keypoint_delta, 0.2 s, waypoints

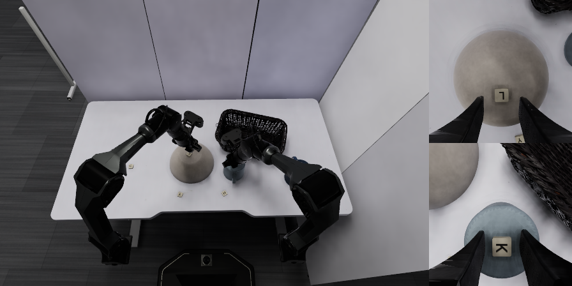R 85 845 450, -18 94 28, 86 1 52, 36. L -99 804 486, 11 98 16, 83 0 -56, 36. Camera 946, 0 85 53, 100 0 0

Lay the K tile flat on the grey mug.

R500498501495500497502500502 L500500500504500497496500502
